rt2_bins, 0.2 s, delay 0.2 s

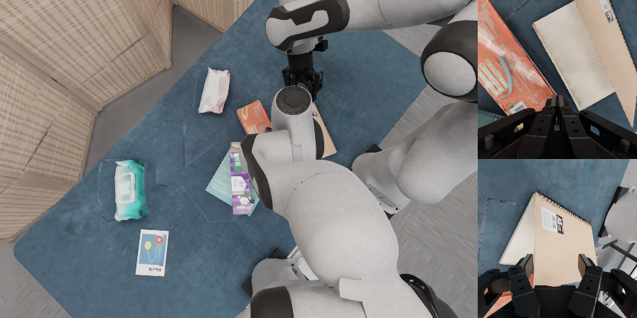R 344 -242 112, -60 29 -75, -80 -17 58, 59. L 287 -91 113, -7 -8 -99, -82 -56 11, 1. Camera 232 166 956, 13 -13 -98, -71 -70 -1

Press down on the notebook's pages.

0 125 121 131 135 122 139 78 127 118 113 124 127 126 255
